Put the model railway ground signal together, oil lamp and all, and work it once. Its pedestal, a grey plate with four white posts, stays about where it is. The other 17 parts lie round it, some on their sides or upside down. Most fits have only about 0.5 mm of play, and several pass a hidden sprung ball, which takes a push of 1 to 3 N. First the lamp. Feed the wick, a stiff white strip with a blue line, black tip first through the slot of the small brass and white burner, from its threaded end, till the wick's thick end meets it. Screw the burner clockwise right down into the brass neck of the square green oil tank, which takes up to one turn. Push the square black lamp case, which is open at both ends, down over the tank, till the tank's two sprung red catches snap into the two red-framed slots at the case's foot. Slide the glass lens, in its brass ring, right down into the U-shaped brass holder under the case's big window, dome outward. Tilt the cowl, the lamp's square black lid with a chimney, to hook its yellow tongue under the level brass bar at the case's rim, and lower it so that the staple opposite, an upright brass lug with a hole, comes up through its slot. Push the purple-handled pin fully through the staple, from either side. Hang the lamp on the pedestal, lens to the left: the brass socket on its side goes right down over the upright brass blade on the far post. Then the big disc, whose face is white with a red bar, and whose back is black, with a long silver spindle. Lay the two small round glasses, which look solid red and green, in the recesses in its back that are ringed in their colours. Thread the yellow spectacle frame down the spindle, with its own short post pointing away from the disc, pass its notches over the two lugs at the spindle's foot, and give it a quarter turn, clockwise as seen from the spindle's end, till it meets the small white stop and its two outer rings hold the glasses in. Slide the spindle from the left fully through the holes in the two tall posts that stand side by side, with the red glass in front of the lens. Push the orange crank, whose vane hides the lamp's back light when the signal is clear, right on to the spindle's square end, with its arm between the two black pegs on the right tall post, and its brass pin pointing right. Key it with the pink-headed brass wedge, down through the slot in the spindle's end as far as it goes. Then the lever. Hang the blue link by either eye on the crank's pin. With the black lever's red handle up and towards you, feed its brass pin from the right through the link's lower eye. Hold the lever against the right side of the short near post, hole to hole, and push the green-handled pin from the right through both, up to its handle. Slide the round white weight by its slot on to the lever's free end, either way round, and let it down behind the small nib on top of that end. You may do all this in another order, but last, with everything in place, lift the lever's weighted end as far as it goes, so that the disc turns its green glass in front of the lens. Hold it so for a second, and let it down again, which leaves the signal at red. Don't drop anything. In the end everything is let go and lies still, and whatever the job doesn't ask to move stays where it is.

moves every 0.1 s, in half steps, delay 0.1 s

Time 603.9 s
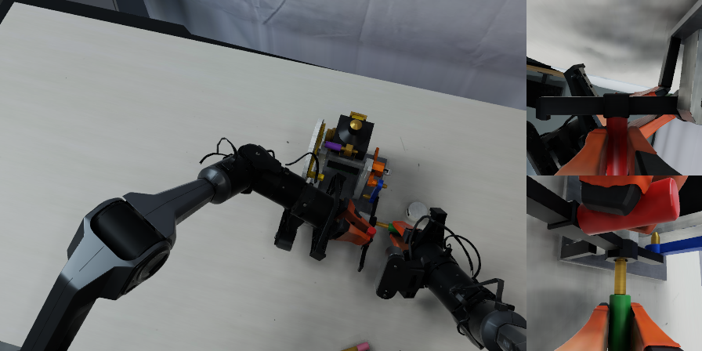C565 R561714324472559576522427565014 L541704311587534465528522593013

R468494512505494503500
R466492512505494503500
R466492512505494503500
R464490513507492502500
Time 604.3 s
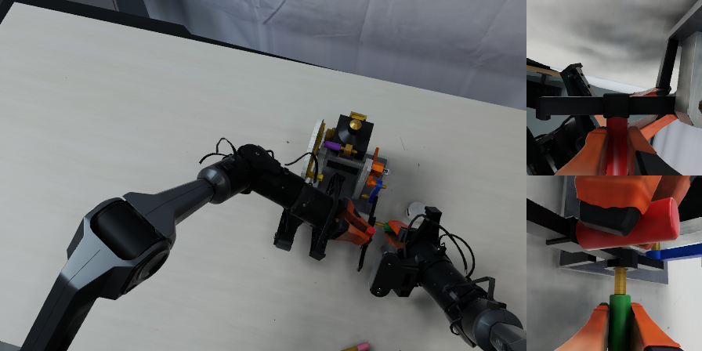C565 R559714325472559576522427565014 L541705311587534465528523593013

R468488512507492502500
R470488513507492502500
R470486511507490504500
R470484511509490504500
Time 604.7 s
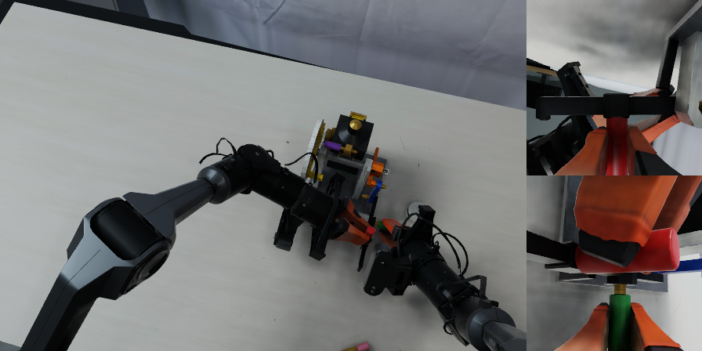C565 R557714325472558576522427565014 L541705311587534465528523593013

R472484511509490504500
R474484512509492504500
R474484512509490504500
R474484510509490504500
R476486510507492504500
R476486512507492504500
R480486509507492504500
